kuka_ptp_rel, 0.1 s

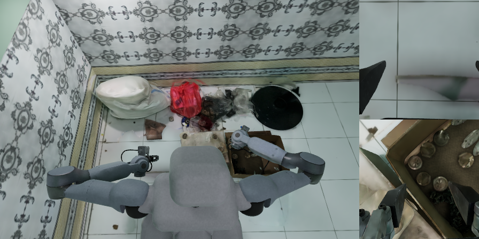R joints -13 26 -55 106 133 2 64, 407 -335 189, 24 -17 -96, -59 -81 0, 54. L joints 9 -13 74 -130 -104 6 -54, 316 259 231, 42 0 -91, 0 -100 0, 101. Camera -93 42 1557, 45 1 -89, -2 -100 -2

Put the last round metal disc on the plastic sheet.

R: PTP_REL {A1 -2.86, A2 -2.53, A3 2.20, A4 -0.86, A5 -0.56, A6 -1.50, A7 -2.58}
R: GRIP(54.3)
L: GRIP(101.2)
